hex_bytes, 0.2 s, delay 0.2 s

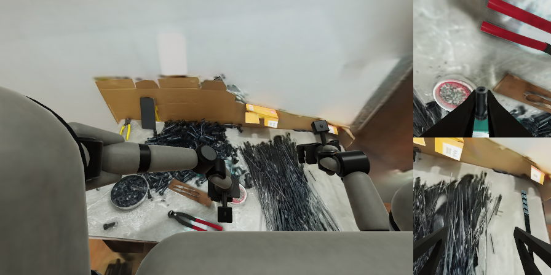R 405 535 454, 13 66 74, 98 -20 1, 89. L 65 630 296, 2 100 0, -100 2 2, 14. Base. Camera 700, 1 72 69, 100 -2 0

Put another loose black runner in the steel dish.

800800800800800800017764A628047FD806726FFF800800800
